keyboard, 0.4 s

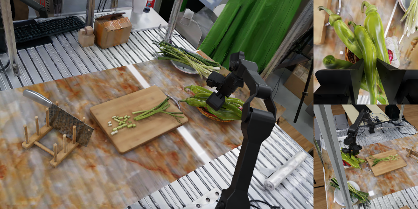R 435 714 813, 0 95 32, 57 -26 77, 27. Camera 804, 17 69 70, 97 -23 0

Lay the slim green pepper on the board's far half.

> x13
